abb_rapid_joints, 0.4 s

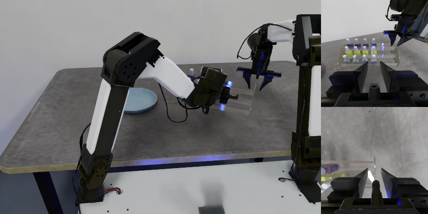R joints 1 111 93 -60 4 27, 416 -313 85, 16 -8 -98, -46 -89 0, 37. L joints -63 112 64 24 -33 -13, 326 -120 125, 82 -43 -37, -46 -89 0, 34. Camera -478 156 581, 84 -7 -53, -9 -100 -1
T_ROB_R: MoveAbsJ [0.6,111.2,92.6,-59.6,4.4,27.0], vmax, fine, tool0;
T_ROB_R: g_MoveTo 36.9;
T_ROB_L: MoveAbsJ [-62.8,111.9,64.5,23.7,-33.0,-12.5], vmax, fine, tool0;
T_ROB_L: g_MoveTo 33.6;

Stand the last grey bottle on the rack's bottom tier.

T_ROB_R: MoveAbsJ [0.9,109.4,99.5,-68.2,4.6,27.2], vmax, fine, tool0;
T_ROB_R: g_MoveTo 38.2;
T_ROB_L: g_MoveTo 34.4;
